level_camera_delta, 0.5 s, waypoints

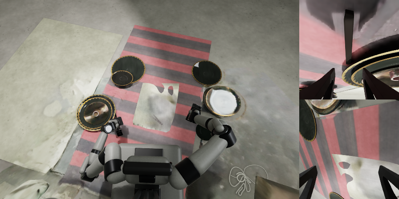R 333 1145 441, 28 79 55, -36 62 -70, 87. L -274 1305 415, -16 89 43, -93 0 -35, 38. Camera 1389, 0 90 43, 100 0 0

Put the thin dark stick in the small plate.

R500501500500500500501 L499517497499500501501
